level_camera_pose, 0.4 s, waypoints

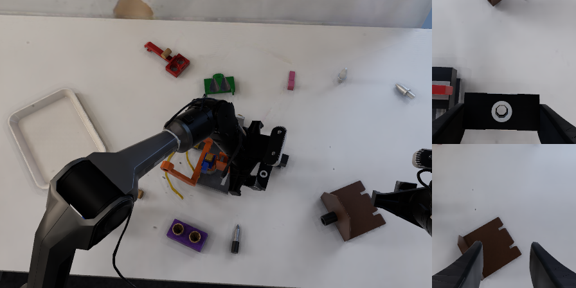R 315 624 207, 12 79 60, 99 -2 -17, 38. L 81 797 308, 44 88 -15, -33 1 -94, 60. Camera 873, -2 90 43, 100 2 0
R579656302512579560599498483038 L520699327544588485467501406060

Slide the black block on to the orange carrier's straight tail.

L519701327545588485467501406019
